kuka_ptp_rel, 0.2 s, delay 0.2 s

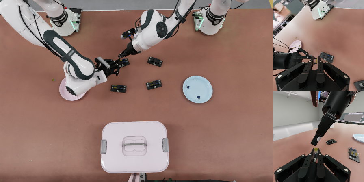R joints -5 41 34 -113 43 111 -139, 337 -105 111, -70 61 -37, 67 74 -3, 16. L joints -44 25 -18 -117 -59 161 132, 316 -89 145, -11 -61 -79, -70 61 -37, 18. Camera 869 28 1034, -35 -3 -94, -1 100 -2

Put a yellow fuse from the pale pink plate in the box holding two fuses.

R: PTP_REL {A1 -0.04, A2 0.01, A3 -0.03, A4 0.00, A5 -0.04, A6 -0.05, A7 -0.02}
R: GRIP(0.0)
L: PTP_REL {A1 0.10, A2 0.43, A3 -0.07, A4 0.23, A5 -0.18, A6 0.12, A7 0.37}
L: GRIP(18.0)
